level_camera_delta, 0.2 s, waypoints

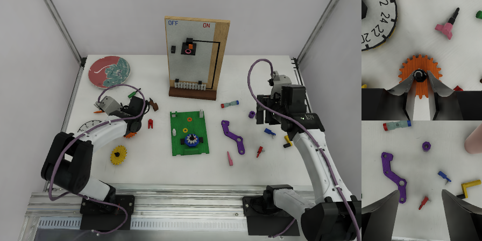R 310 761 457, -6 71 70, 100 0 8, 69. L -247 892 491, -52 66 53, 59 -17 79, 16. Camera 962, -1 87 50, 100 1 0

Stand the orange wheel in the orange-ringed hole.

R500500500500500500501 L538467522503520502484
